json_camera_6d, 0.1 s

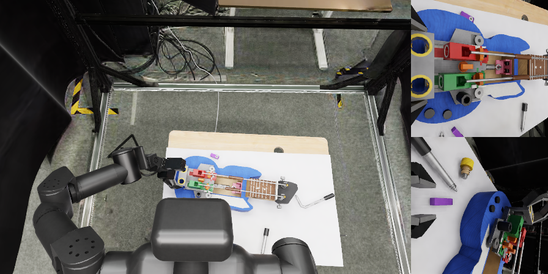R -5 430 1252, -40 -54 74, 89 -43 17, 39. L -98 168 1262, 59 36 72, -14 93 -35, 88. Camera 1364, 2 -36 -93
{"right": {"position": [-0.005, 0.430, 1.252], "rotation": [-0.225, -0.724, -0.652, 0.887, -0.429, 0.171], "gripper": 0.039}, "left": {"position": [-0.098, 0.168, 1.262], "rotation": [0.795, -0.107, -0.597, -0.141, 0.925, -0.353], "gripper": 0.088}}

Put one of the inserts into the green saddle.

{"right": {"position": [-0.011, 0.421, 1.267], "rotation": [-0.225, -0.725, -0.651, 0.887, -0.429, 0.171], "gripper": 0.030}, "left": {"position": [-0.098, 0.168, 1.262], "rotation": [0.795, -0.106, -0.597, -0.141, 0.925, -0.352], "gripper": 0.047}}
